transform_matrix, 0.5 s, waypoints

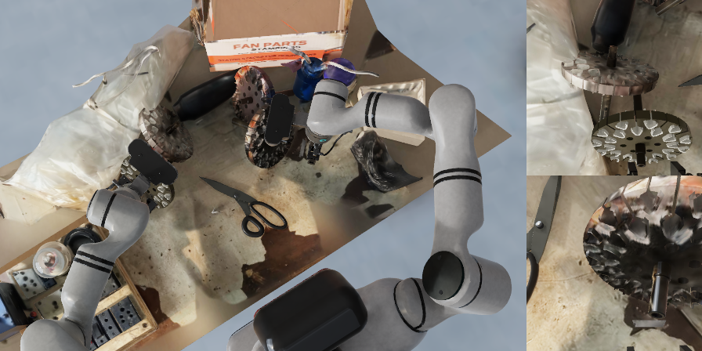R 347 -244 49, 0 0 -100, 73 -68 0, 51. L 444 119 134, 24 -9 -97, -94 -28 -21, 40. Camera 136 24 1477, 15 -10 -98, -54 -84 0
right matrix: 0.681 0.733 0.002 0.347 0.733 -0.681 0.001 -0.244 0.002 0.001 -1.000 0.049; gripper: 0.051
left matrix: 0.251 -0.937 0.241 0.444 -0.956 -0.279 -0.089 0.119 0.151 -0.208 -0.966 0.134; gripper: 0.040

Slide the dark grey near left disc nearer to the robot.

right matrix: 0.681 0.732 0.002 0.347 0.732 -0.681 0.002 -0.244 0.002 0.000 -1.000 0.048; gripper: 0.052
left matrix: 0.161 -0.961 0.225 0.450 -0.979 -0.184 -0.085 0.122 0.123 -0.207 -0.971 0.125
